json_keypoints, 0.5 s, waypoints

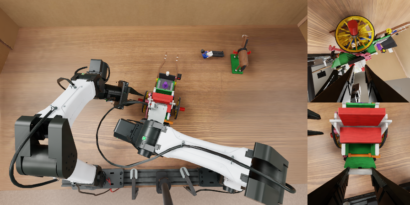R 191 17 136, 43 -12 -89, -23 -97 2, 47. L 298 80 141, -2 -86 -50, 90 -23 36, 25. Camera 59 26 791, 32 0 -95, -2 -100 0
{"right": {"points": [139.2, 31.8, 243.1, 199.0, 49.4, 135.3, 183.5, -15.7, 136.8]}, "left": {"points": [300.8, 183.4, 201.0, 318.7, 74.5, 148.7, 277.9, 84.9, 132.5]}}

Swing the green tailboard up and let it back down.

{"right": {"points": [154.5, 28.9, 251.4, 212.4, 26.3, 145.6, 206.7, 3.3, 145.7]}, "left": {"points": [300.8, 183.3, 201.0, 318.7, 74.5, 148.7, 277.7, 85.0, 132.3]}}
